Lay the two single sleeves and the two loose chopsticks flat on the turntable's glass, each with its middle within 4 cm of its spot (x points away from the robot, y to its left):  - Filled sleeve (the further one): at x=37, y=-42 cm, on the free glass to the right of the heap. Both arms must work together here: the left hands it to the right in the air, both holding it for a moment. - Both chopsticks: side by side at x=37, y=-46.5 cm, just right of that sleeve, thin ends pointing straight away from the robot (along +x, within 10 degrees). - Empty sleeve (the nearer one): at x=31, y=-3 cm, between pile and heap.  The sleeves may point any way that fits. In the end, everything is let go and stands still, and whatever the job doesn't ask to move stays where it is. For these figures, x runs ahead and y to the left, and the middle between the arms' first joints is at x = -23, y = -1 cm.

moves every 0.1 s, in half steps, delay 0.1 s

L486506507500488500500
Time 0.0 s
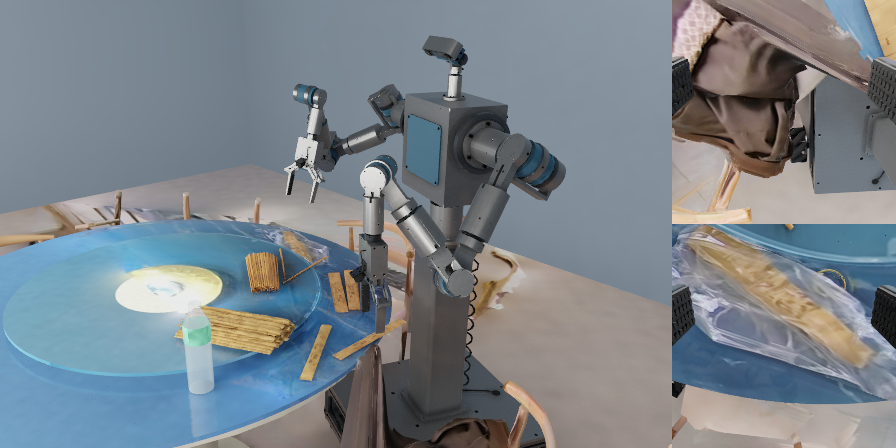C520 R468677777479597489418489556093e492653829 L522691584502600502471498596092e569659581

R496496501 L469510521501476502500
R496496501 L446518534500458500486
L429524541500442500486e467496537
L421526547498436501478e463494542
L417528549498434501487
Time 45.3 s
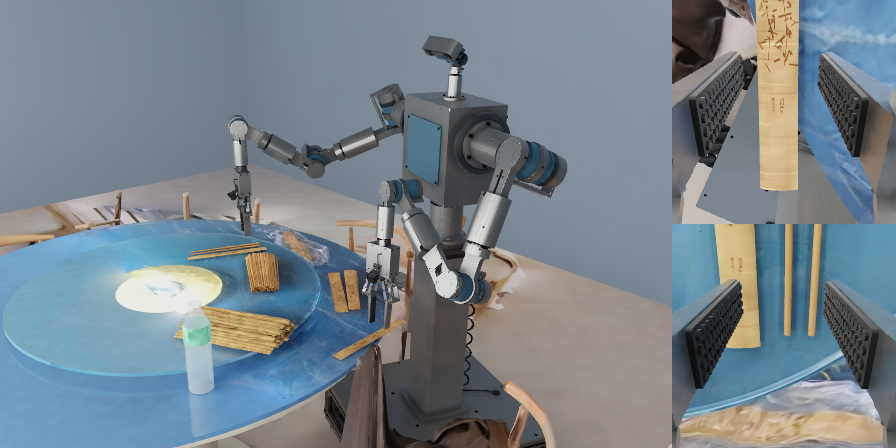C520 R422697769501600500465500594058e482649794 L530720634495599487428505569044e571668591

R509476503500500500521 L504528502499500503500e538532520
R503494501500500500510 L500518500e534532528
L503508501501498502495
L503502501501500502495
L500500500500500500495
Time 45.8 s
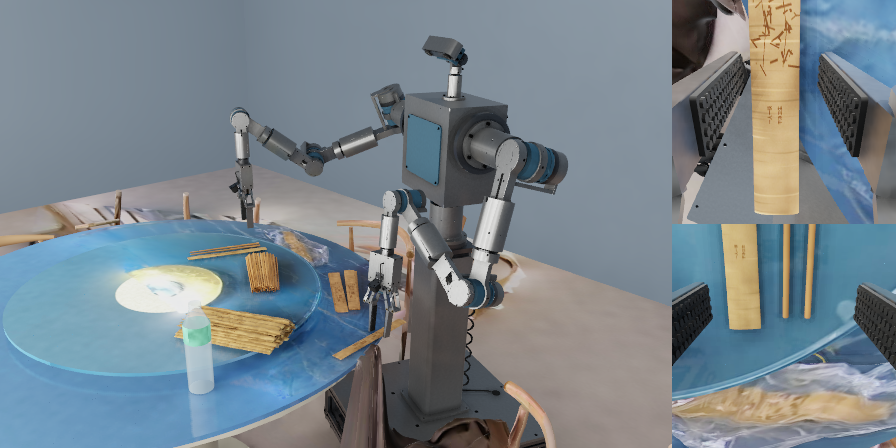C520 R424695770501600501465500594078e481647795 L530723634492599487428503569041e577672593

L500500500500500500490
L500500500500500500495
L500500500500500500490
L502500499499500498490
L502500499500500500490
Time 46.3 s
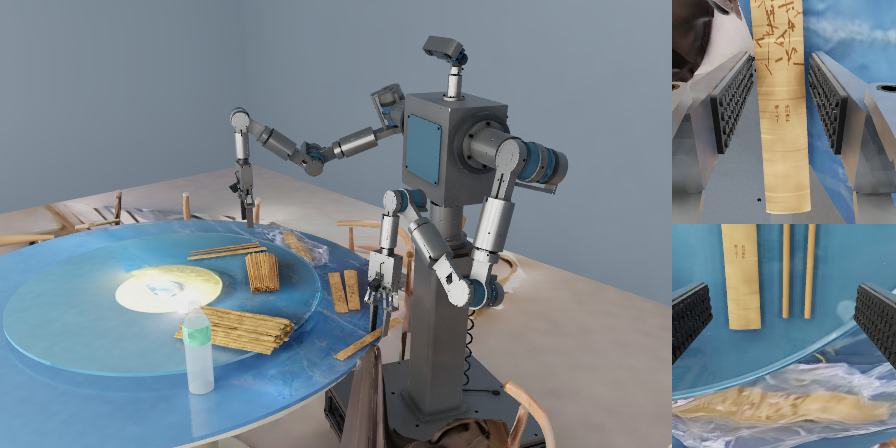C520 R424695770501600501465500594078e481647795 L529723635492599488428503569030e577672593

L502500499500500500490
L501502497500500500495
L499502498500500500495
L500500500499500498495
L502500499499500498505
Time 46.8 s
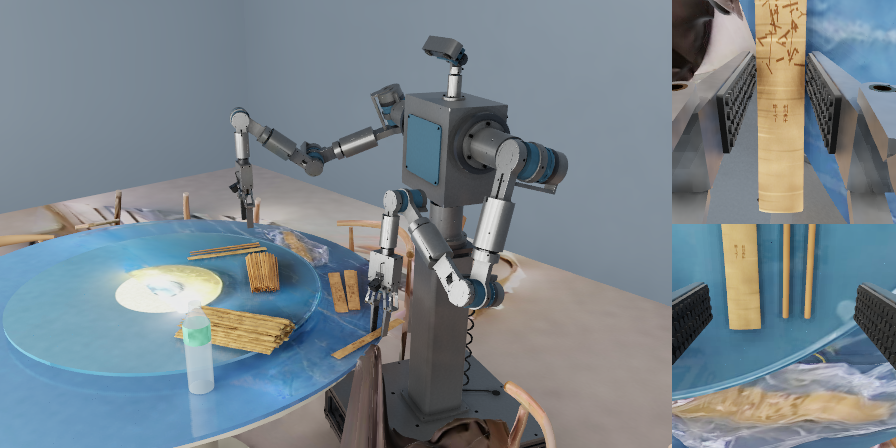C520 R424695770501600501465500594078e481647795 L530723634492599487428503570030e577672594

hold
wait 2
L496480498497500499500
L492458496495500496500
L468430500498506497500e451490556
L448412506499510498500e436476563
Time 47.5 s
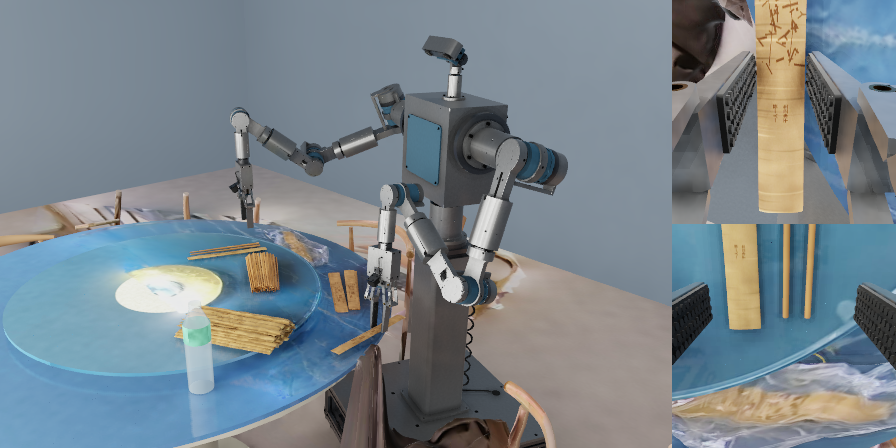C520 R424695770501600501465500594078e481647795 L528715634495599485430507571030e570669598

L432408517499510498500
L419406524499512498500
L405436541501516502500
L394466558505520504500
L393484566505520504500
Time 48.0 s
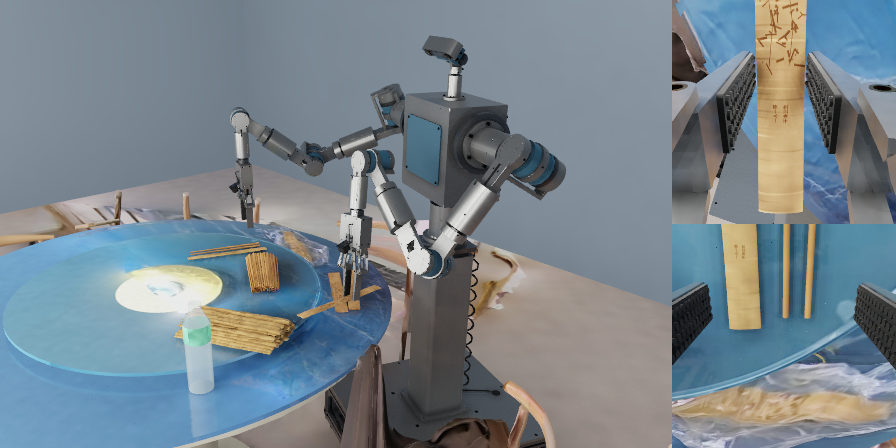C520 R424695770501600501465500594078e481647795 L505698642494599486440507580030e551656610

L392492569505520504500
L392494569505520504500
L392494569505520504500
L393496571505520504500
L393496571505518504500
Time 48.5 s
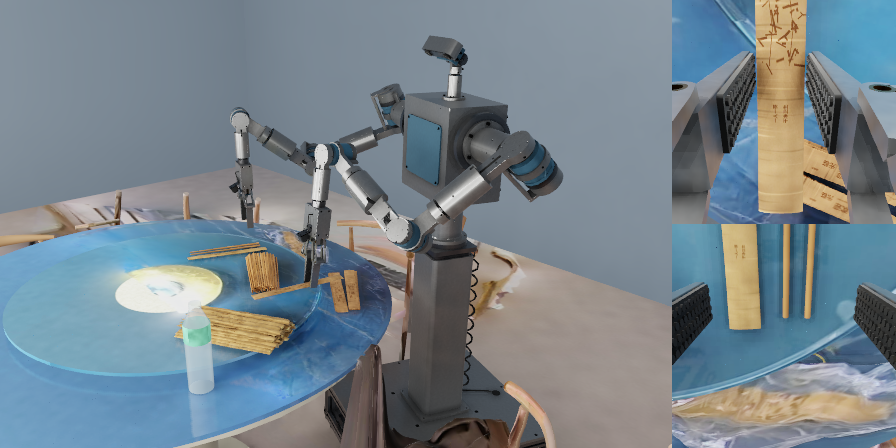C520 R424695770501600501465500594078e481647795 L477697660489599492456502590030e539640619

L408524560505516504500e469430540
L421554551504514502500e469420519
L459570525501508502500
L485568506
L500556500
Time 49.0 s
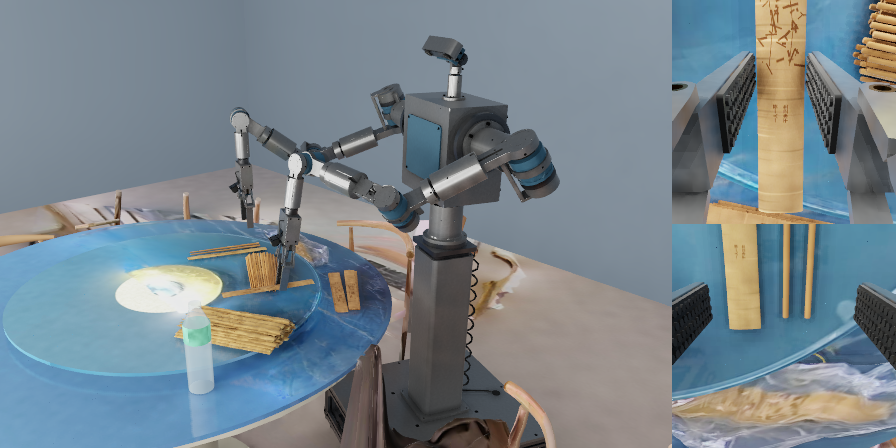C520 R424695770501600501465500594078e481647795 L461710670486599496465499594030e533626625

L502534499
L500516500500500500514
L501504502500500500512
L500500500500500500509
hold
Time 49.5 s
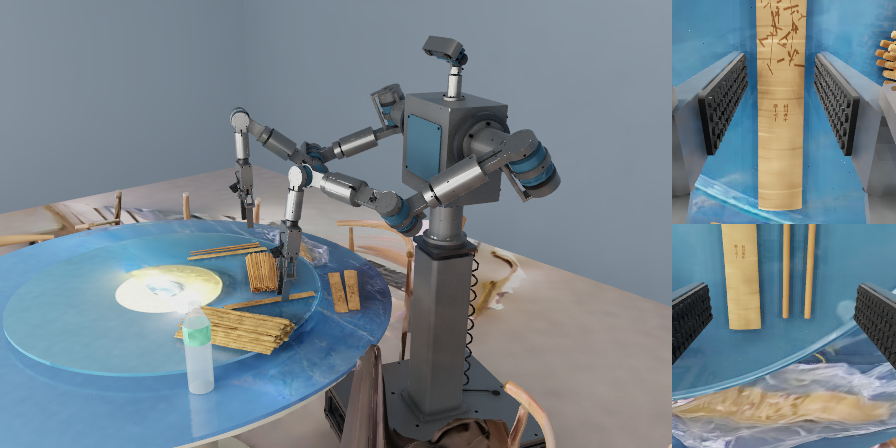C520 R424695770501600501465500594078e481647795 L461714670486599496465499594040e534629625

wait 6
L500476500500500500505
L500452500500500500505
L503420498500500500528
L508402494500500500526
L513420494500500500528e498490497
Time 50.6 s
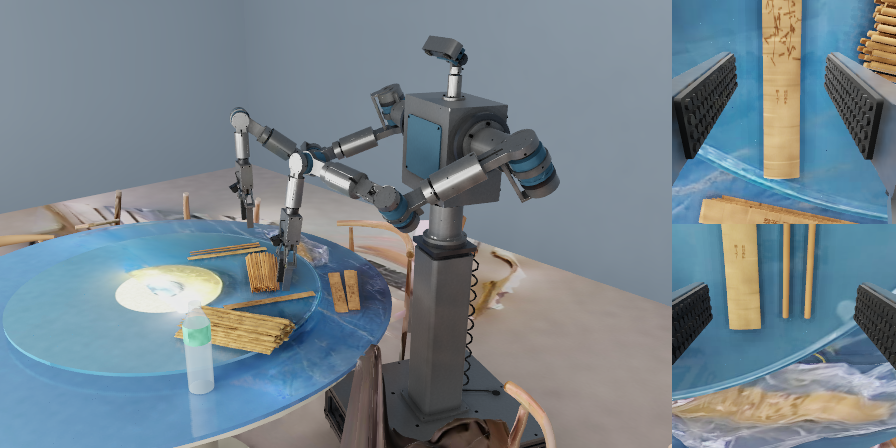C520 R424695770501600501465500594078e481647795 L462700669486599496466499594064e533626624

L516448491500500500515e503508498
L512478497500500500509
L503494498
hold
hold
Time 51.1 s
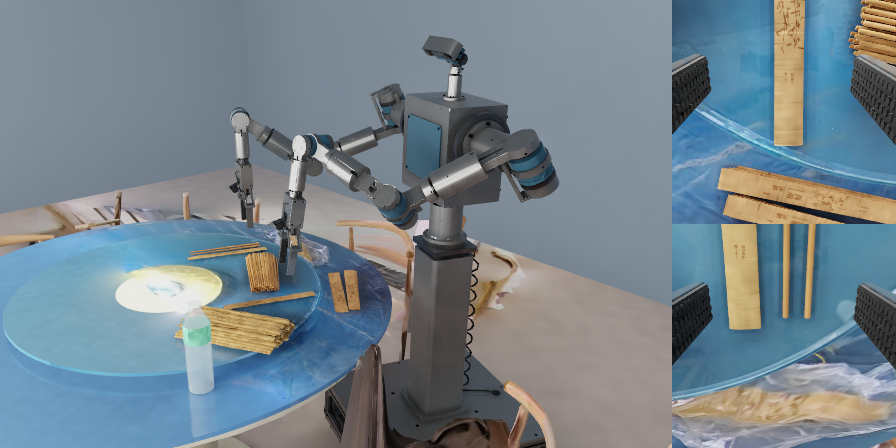C520 R424695770501600501465500594078e481647795 L464693668486599496466499594078e533625623

hold
hold
hold
hold
hold
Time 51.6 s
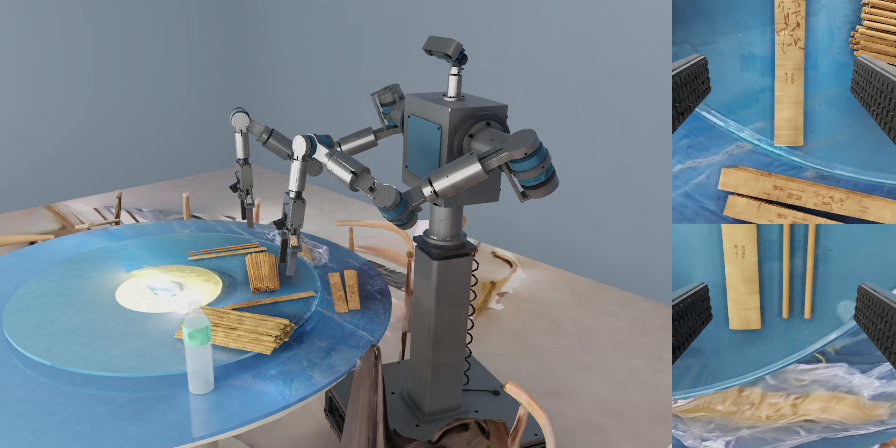C520 R424695770501600501465500594078e481647795 L464693668486599496466499594078e533625623

hold
hold
hold
hold
hold
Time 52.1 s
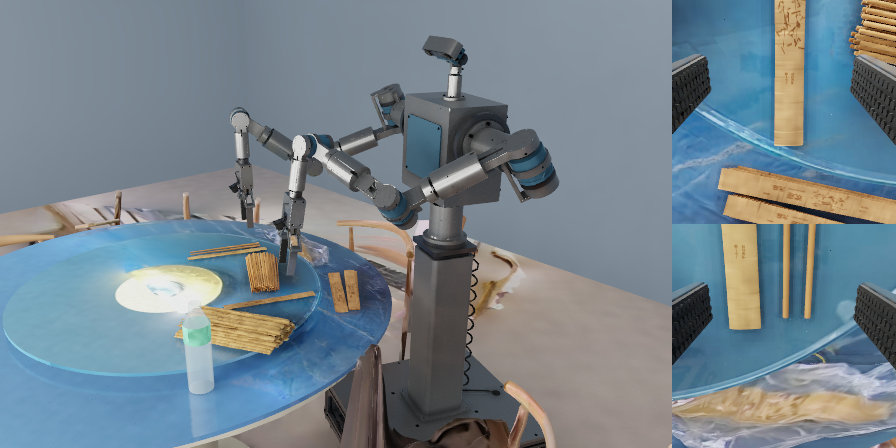C520 R424695770501600501465500594078e481647795 L464693668486599496466499594078e533625623

hold
hold
hold
hold
hold
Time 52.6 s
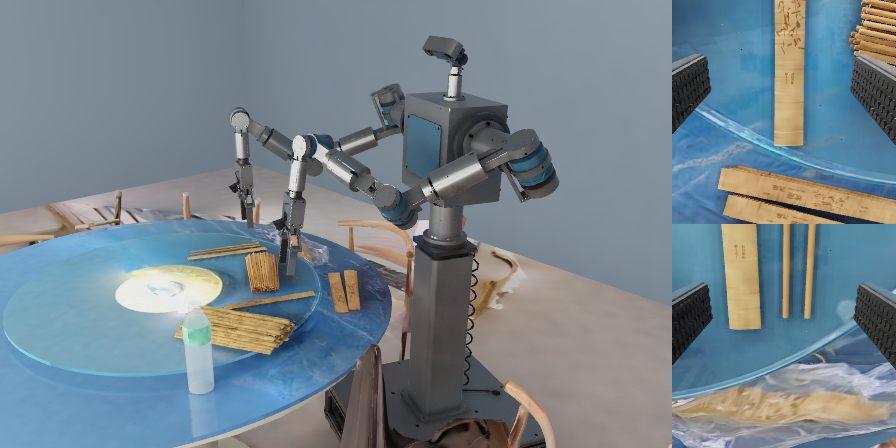C520 R424695770501600501465500594078e481647795 L464693668486599496466499594078e533625623

done
